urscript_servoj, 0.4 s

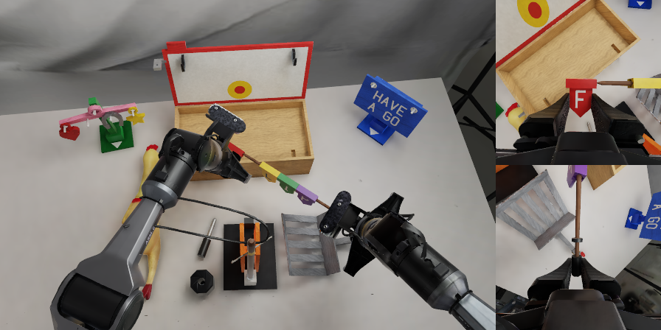R joints 29 82 -57 -19 60 -14, 277 -217 168, 31 -17 -94, 72 -61 35, 14. L joints -26 124 -109 -7 56 17, 466 45 154, 35 -28 -90, -66 -75 -2, 35. Camera 94 30 899, 43 -4 -90, -9 -100 0
servoj([0.5050, 1.4360, -0.9947, -0.3341, 1.0547, -0.2446]) # right
rq_move(218) # right
servoj([-0.4576, 2.1589, -1.8983, -0.1268, 0.9705, 0.2929]) # left
rq_move(166) # left

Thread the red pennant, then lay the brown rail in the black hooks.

servoj([0.4971, 1.4440, -0.9834, -0.3368, 1.0644, -0.2472]) # right
rq_move(255) # right
servoj([-0.4497, 2.1453, -1.8955, -0.1233, 0.9663, 0.2964]) # left
rq_move(255) # left
